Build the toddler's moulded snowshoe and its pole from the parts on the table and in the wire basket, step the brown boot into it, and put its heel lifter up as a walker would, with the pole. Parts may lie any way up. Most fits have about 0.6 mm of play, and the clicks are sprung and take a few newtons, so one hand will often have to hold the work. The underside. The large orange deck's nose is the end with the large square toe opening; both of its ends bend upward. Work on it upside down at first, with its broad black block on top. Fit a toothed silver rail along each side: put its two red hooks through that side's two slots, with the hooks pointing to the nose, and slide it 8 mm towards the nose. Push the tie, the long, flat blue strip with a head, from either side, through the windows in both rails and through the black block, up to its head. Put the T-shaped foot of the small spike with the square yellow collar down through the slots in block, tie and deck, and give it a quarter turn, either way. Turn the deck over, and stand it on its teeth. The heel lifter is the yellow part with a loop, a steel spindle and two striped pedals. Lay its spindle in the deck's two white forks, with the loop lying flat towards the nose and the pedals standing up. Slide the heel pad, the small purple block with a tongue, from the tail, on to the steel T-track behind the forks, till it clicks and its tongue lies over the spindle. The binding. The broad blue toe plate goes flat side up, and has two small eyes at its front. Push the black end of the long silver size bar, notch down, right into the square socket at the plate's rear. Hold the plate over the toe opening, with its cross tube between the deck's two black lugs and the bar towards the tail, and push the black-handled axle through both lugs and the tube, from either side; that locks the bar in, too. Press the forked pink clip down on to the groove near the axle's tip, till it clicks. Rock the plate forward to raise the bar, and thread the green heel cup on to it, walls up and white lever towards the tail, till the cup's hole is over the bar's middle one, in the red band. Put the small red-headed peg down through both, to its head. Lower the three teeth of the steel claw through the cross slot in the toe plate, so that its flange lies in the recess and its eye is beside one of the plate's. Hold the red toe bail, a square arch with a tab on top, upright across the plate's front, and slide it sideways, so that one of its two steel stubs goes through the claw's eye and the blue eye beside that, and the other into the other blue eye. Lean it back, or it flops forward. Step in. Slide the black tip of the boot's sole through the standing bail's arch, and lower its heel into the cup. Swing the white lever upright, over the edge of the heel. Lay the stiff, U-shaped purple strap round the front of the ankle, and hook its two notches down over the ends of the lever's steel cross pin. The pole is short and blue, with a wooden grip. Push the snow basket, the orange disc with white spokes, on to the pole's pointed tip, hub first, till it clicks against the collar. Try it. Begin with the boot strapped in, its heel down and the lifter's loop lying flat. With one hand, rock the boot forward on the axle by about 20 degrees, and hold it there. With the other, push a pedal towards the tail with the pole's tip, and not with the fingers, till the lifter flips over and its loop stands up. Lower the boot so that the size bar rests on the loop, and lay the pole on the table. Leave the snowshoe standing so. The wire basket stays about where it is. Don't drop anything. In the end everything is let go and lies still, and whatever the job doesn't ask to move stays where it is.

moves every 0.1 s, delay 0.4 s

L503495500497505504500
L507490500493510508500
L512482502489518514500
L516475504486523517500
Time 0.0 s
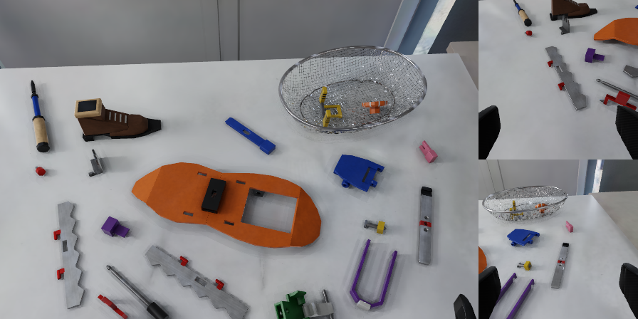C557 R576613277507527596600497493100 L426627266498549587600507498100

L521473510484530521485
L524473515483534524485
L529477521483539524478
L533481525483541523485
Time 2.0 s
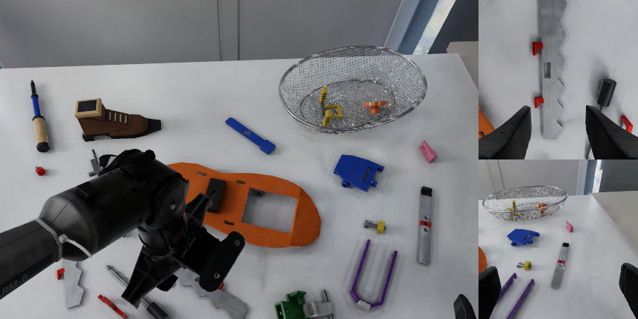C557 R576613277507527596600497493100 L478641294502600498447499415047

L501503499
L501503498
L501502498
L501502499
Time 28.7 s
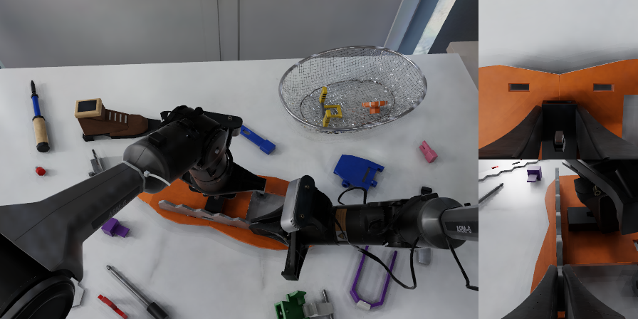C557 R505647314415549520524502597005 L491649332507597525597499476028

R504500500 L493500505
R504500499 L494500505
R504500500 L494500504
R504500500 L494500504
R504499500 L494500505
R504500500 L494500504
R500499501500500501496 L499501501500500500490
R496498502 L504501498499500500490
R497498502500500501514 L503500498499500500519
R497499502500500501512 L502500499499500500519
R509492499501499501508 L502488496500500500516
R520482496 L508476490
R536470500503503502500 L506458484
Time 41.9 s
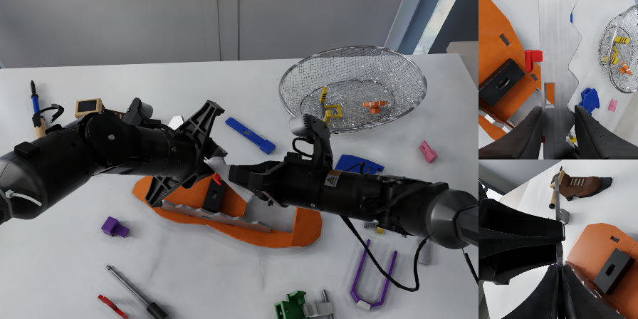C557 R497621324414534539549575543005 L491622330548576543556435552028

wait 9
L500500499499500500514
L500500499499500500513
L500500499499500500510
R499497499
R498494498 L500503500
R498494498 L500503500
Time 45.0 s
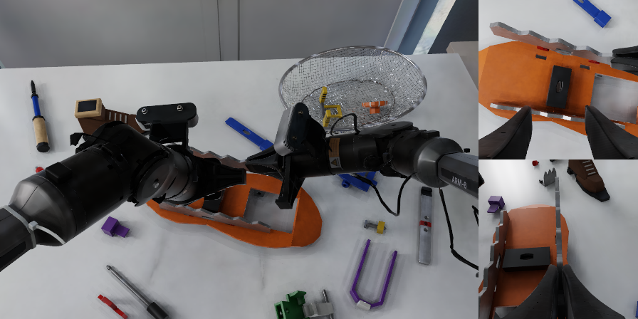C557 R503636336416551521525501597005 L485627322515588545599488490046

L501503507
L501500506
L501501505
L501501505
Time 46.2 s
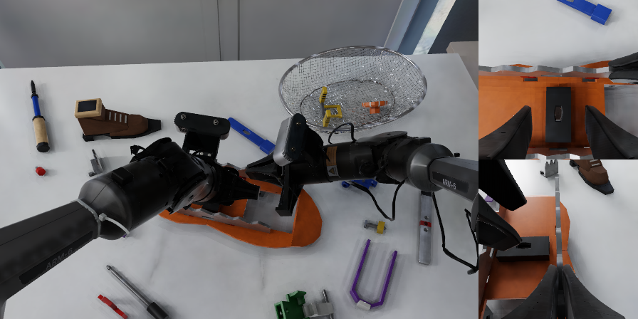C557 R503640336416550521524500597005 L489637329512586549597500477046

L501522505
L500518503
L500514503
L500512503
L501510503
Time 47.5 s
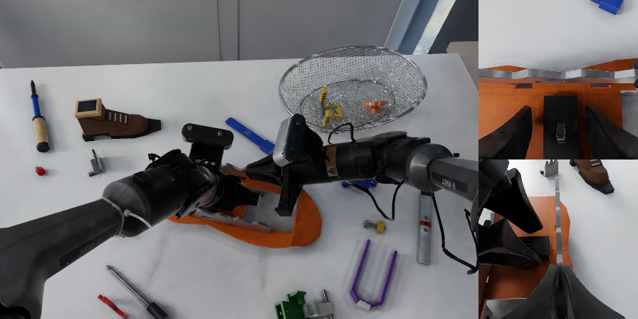C557 R503640336416550521524500597005 L489648332511587548597501476046

L501498501500499499460
L501498501500499499469
L501498501500499499473
L501498501500499499473
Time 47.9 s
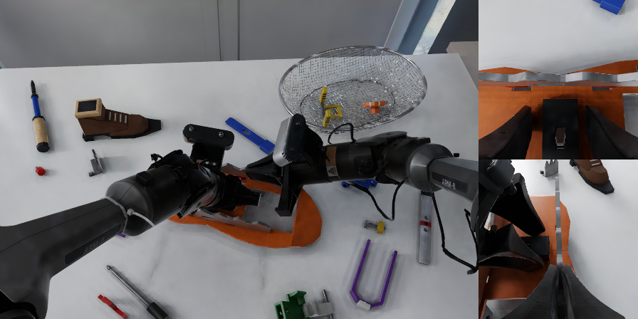C557 R503640336416550521524500597005 L490649333511587548597501476039

L501498500500499499473
hold
R500502502
R501505503501499499496
R501506504
R501504504
R501503504
R501502503
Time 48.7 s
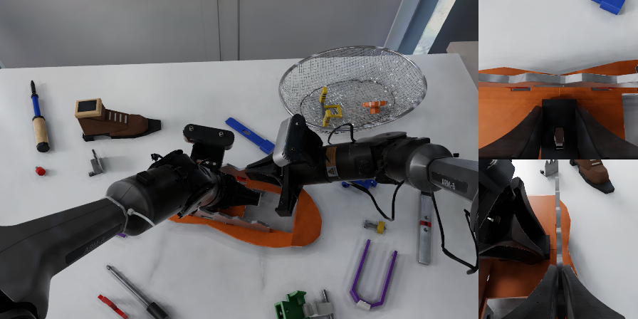C557 R503641336416551521524500597005 L490649333511587548597501476028

R502503502
R501502501
R500501499
R500501498
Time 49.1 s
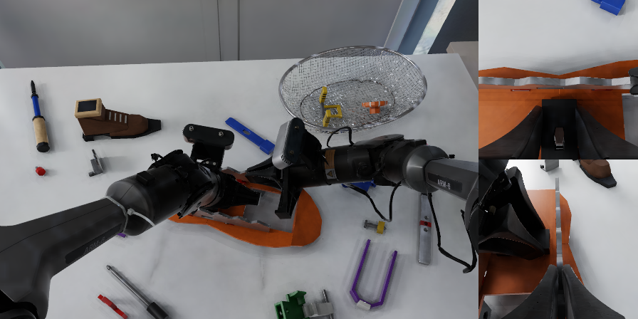C557 R503643336416551520524501597005 L490649333511587548597501476028

R500501498
R500501497
R500501497
R500501496
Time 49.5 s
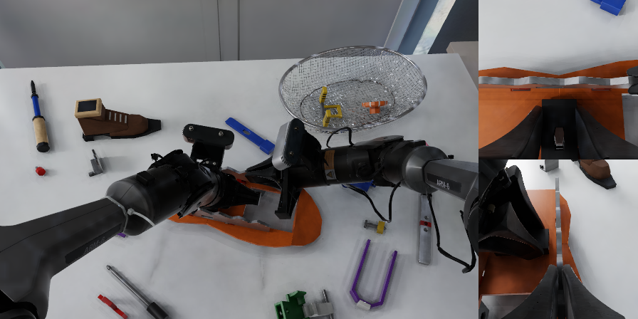C557 R503643336416551521524500597005 L490649333511587548597500476028

R500501496
R501501497
R502502499
R502502500
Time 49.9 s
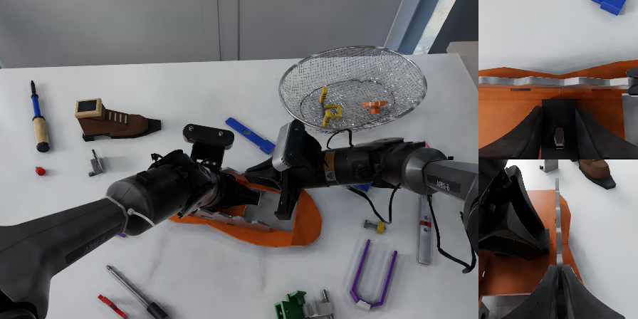C557 R503643336416550521524500597005 L490649333511587548597501476028

R501502501
R501503501
R501505501
R501506501
R501507501
R501508501
R501509501
R502509501
R502509501
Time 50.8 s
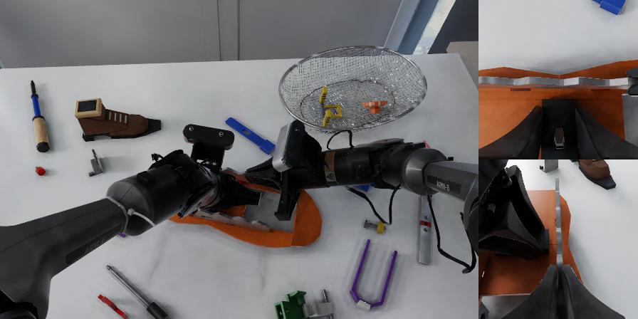C557 R503643336416550521524499597005 L490649333511587548597501476028

R502506501
R501503501
R501502501
R501502501
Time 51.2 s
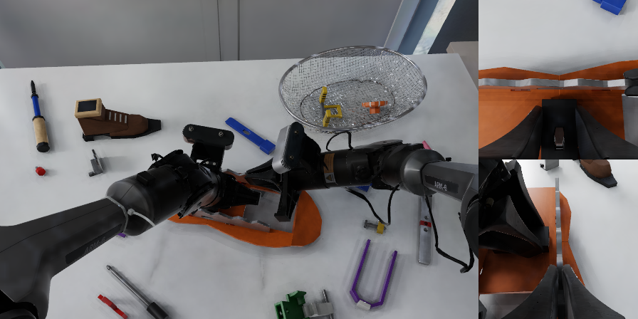C557 R503645336416550521524499597005 L490649333511587548597500477028

R501502501
R501502501
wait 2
R504500500 L499501501
R507500500 L498501501501501501490
R507500500 L498501501
R509500499 L498501501
R510500498 L497501500
R511500498 L496501500
R512500497 L495501501
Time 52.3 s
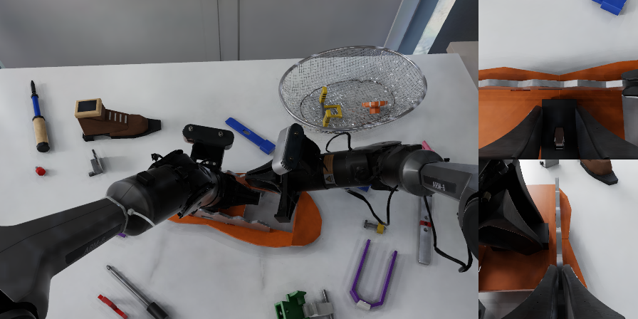C557 R503645336416550521523499597005 L490649333511587548597500477028

R511500498 L495501501
R511500498 L495501501
R509500498 L495501501
R509500498 L495501501
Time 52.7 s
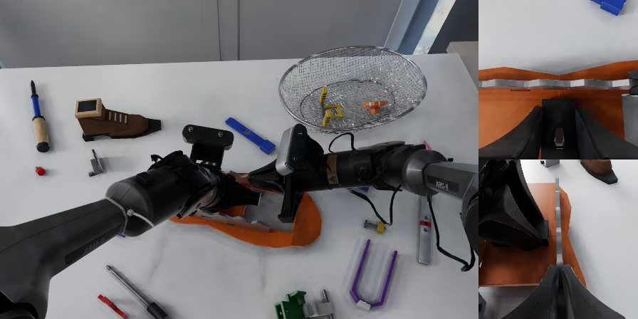C557 R505645336416550520523499597005 L490649333512587549597500477028

R509500499 L495501501
R509500498 L495501502
R509500499 L495501502
R508500499 L494501501
R506500500 L493501502
R506501500 L493502502
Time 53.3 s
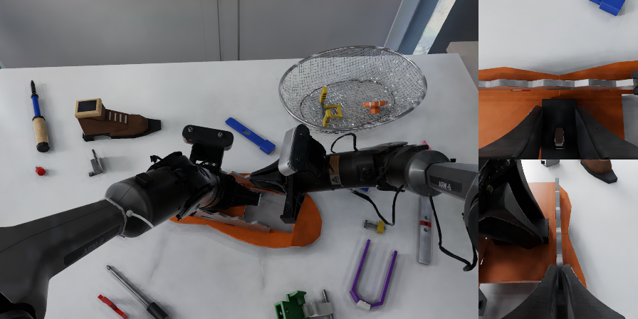C557 R506645336416550520523499597005 L490649333512586549597500476028

R506501500 L493502502
R501500500 L497501500499500500490
R497499501500500500496 L502501498500500500490
R498500500501499500519 L501501498500500500519
R499500500501500500519 L500501499500500500519
R510493497500500500513 L499491492500500500516
R520486493 L498483485
R529476504505503499500 L494472473498500501500
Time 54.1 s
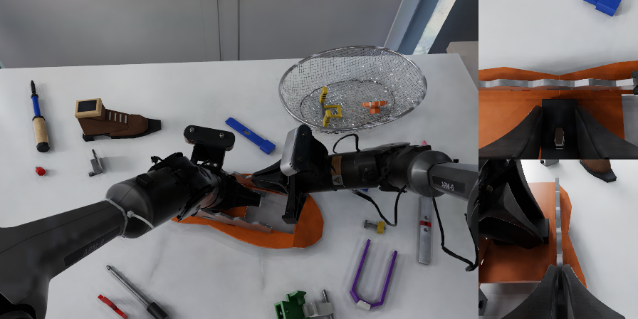C557 R506645336416550520523500597007 L490649333513586549597499476029

R532468515509505498500 L489464465496500502500
R523465543517512494505 L465476459488492498500
R516465567523519491505 L443491456480485493500
R514460583527525488505 L431504451475479485500
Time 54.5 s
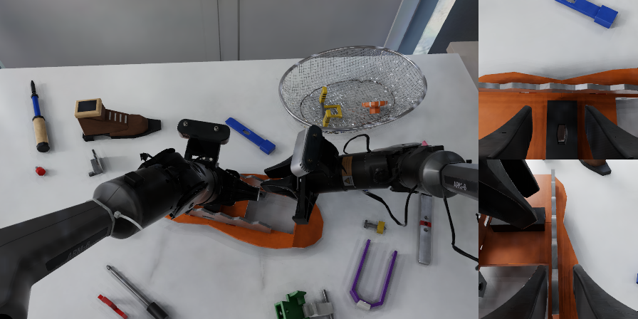C557 R512645336417552522525498597022 L489642332514584552597498477045

R515453587527529488500 L429508447473476480500
R519447583524533488500 L442505445477475473500
R524445578521537489500 L455500446481474469500
R527453563512540489500 L466495452488473467500
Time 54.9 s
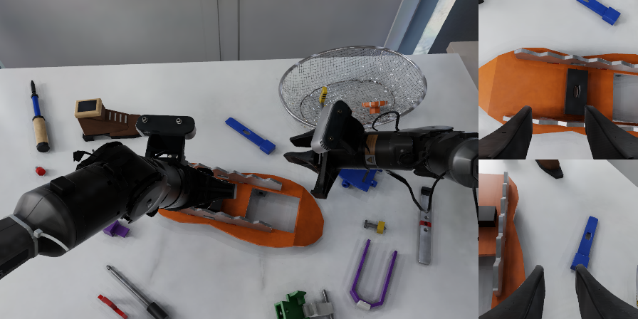C557 R522637350426552543538479590027 L478631322516587547599488489045

R528463549504541491500 L474491458492473465500
R518486524491538494500 L480489468498475468500
R507504505482534496500 L485488476502476471500
R484529478469524498500 L490489484504481477500
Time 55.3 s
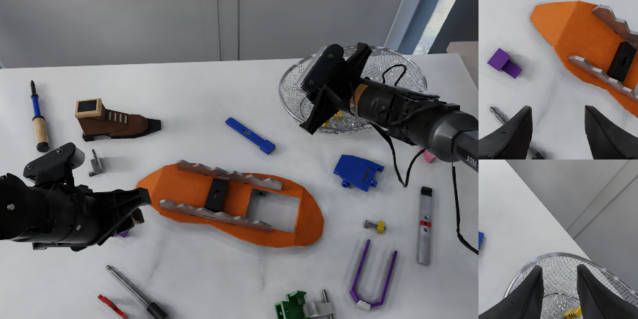C557 R530622379458544579560448561029 L457629306530588537587459527045

R465545460461517502500 L493492488504485482500
R446549444458505504500 L500496493502493488500
R436547436457498506500 L506500494500499493500
R436539437463492507500 L510502495499504496500
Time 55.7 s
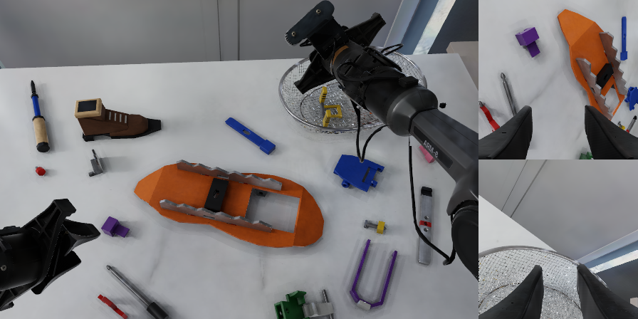C557 R538617388500553585575444535029 L447624297541574552555434550045

R439532441468489507500 L510503495499505497500
R458532463481491505500 L510503494498505498500
R474533484491495503500 L510503494498505498500
R485523497498498502500 L509503495498504498500
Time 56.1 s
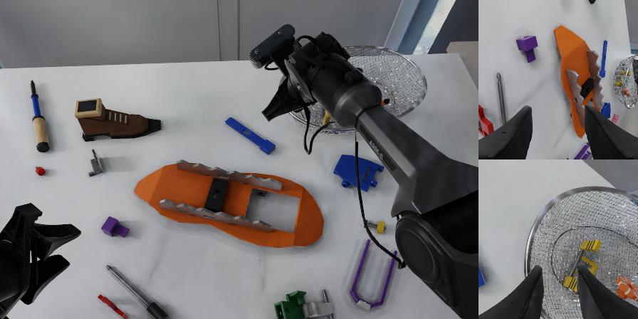C557 R526633371507585552578463550029 L444622296541567562541426553045

R490512501 L506504497498503499500
R489503501501499503500 L504503498
R489497501502499503500 L502502499
R489497501502499503500
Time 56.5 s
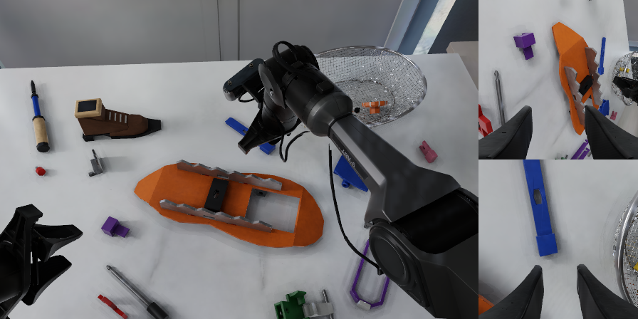C557 R516643359502595531575478562029 L445621295543567561541425553045

R490497501502499503500
R491497501
R492497500
R494497499
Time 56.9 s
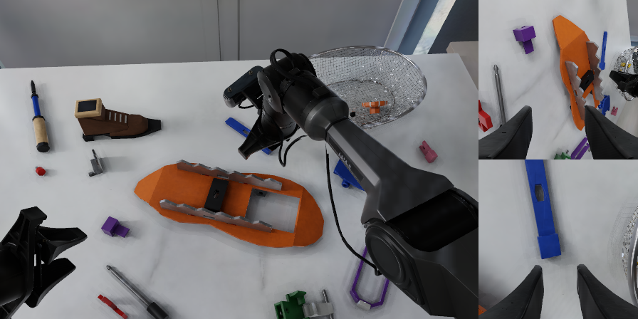C557 R516646359502595531575478563029 L446622295545567559541426553045

R496497499
R499497500
R500498500
hold
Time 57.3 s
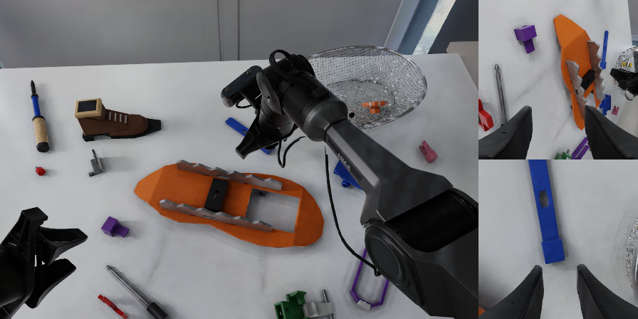C557 R515646359500595532575479563029 L446622295545567559542426553045

hold
hold
R501510502500501499500
R502518504
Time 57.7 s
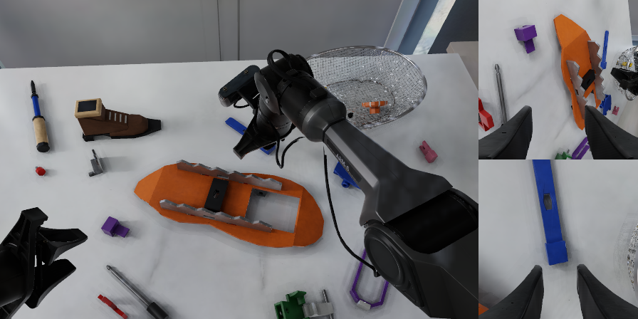C557 R514646359500595532574479563029 L446622295545567559542426553045

R502524504500503499500
R503523503
R503522503
R503519504
R503515505
R503512506
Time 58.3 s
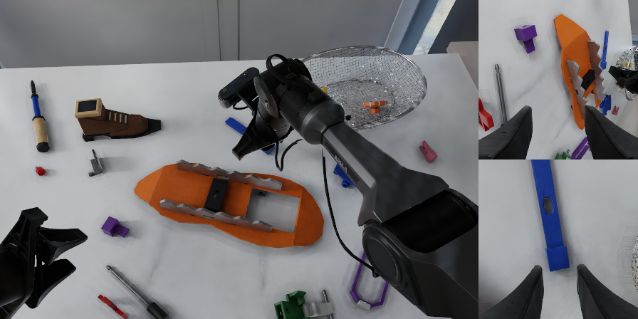C557 R513649360499594533575479562029 L446622295545567559542426553045

R503510506
R503509506
R503509506
R503509505
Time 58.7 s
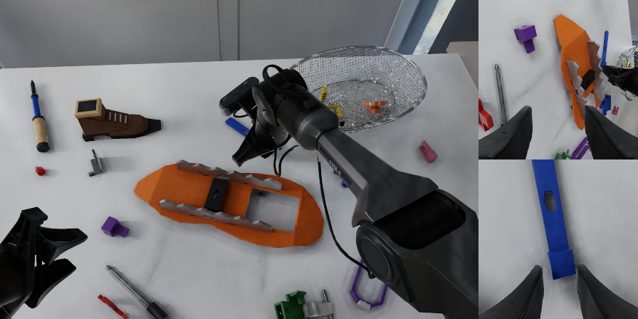C557 R514654360500595531576480562029 L446622295545567559542426553045

R503508504
R504507504
R504507503500500499471
R504506502500500499471
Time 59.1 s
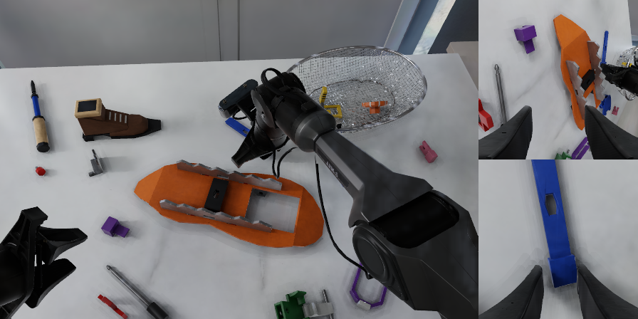C557 R513656361500595531576479562029 L446622295545567559542426553045

R505508501499501499485
R505510500
R505509500
R505508500
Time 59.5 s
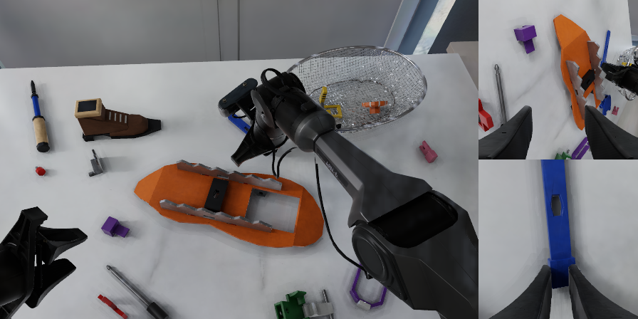C557 R513655362499594533576479562008 L446622295545567559542426553045

R505508499
R505508498
R504507498
R504507498
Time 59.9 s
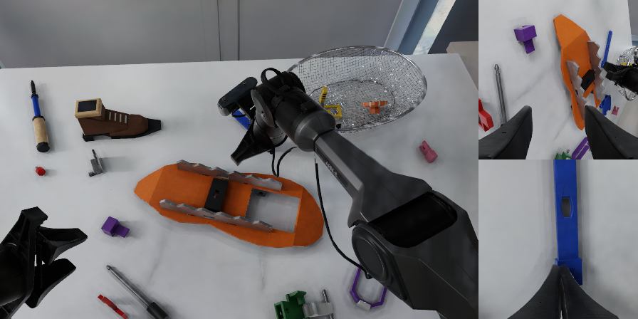C557 R513655362499594534576479562000 L446622295545567559542426553045

R501501498499500499531
R499495499499500499531
R503496501499501500521
R506493503
R506493503
R505494502500501502500
